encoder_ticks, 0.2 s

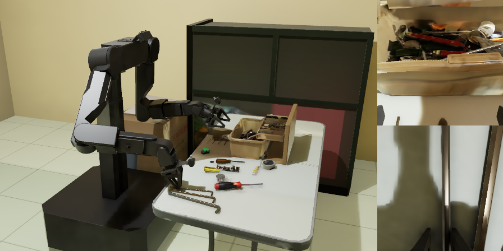R joints -9 44 26 -93 -46 -13 63, 395 -349 13, 33 5 -94, 12 -99 -1, 18. L joints -5 -5 1 105 5 0 -32, 437 230 98, 92 -1 -38, -1 -100 0, 99. Camera 936 -1734 818, -32 88 -34, 94 34 0
1941,2551,2344,994,1525,1899,2767,18,1989,1989,2064,3238,2107,2043,1684,99

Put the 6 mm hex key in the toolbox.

1967,2564,2340,975,1524,1895,2763,17,1987,1988,2065,3236,2109,2042,1688,99
